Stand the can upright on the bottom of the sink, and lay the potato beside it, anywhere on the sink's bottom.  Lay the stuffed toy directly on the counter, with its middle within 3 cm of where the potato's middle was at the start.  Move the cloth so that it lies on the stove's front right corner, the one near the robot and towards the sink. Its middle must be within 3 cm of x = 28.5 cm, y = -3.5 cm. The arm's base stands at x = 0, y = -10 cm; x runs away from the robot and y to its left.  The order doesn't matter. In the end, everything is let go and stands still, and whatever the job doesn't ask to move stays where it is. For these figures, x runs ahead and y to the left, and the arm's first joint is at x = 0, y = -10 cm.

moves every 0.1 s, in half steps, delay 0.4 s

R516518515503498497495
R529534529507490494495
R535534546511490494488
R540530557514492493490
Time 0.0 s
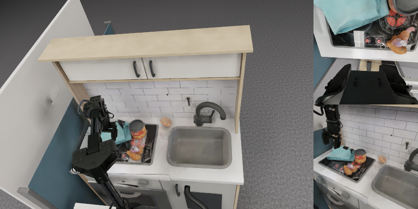C547 R422677380490597478401493513049

R536526560516490493495
R531518562514490493500
R525512555511490494500
R522512548509490493500
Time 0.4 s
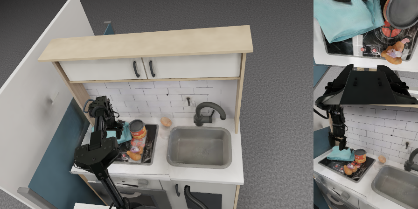C547 R427683387492598484401494509036

R517508537509492495500
R513506531506494496500
R509508525506494496500
R506512517504494495500
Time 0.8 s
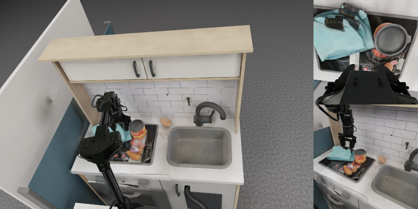C547 R433685397496600492400496505036

R505512515504494495500
R503512514506492496500
R503510514506492496500
R503510514504494495500
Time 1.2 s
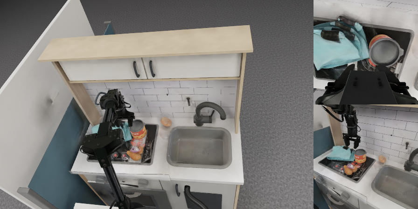C547 R435687402497600495400497504036

R504510510501494496500
R501504507501494496500
R499500508503496497500
R497500507503496497500
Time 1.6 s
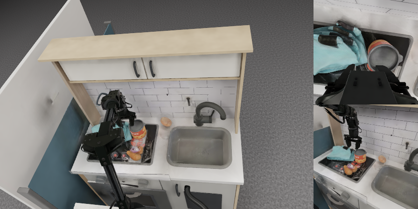C547 R436690404497600498400497502036

R500498506501496496500
R500498504501494496500
R499498504501494496500
hold
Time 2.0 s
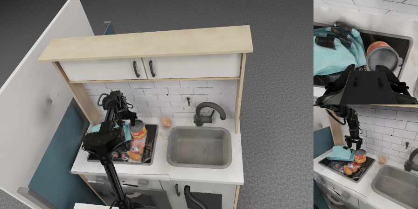C547 R436690404498600498400498502036

R497500503
hold
hold
hold
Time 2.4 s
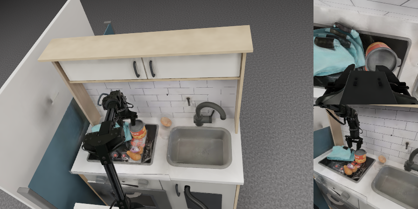C547 R436690405499600499400499501036

hold
R499512497
R497522497
R497524497
R499522493
R500522494496500500500
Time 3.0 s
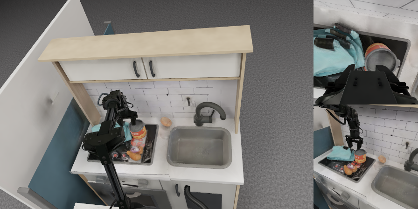C547 R437690405499600500400499500036

R500520496
R500520496
R498520495
R498514495
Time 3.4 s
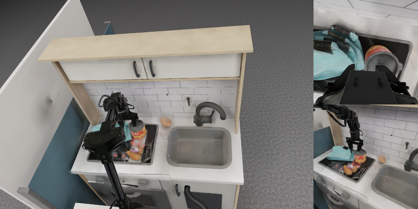C547 R437694405499600500400499500036

R500508496497500501465
R500506496497500501465
R498506495498500499480
R498506495498502499494
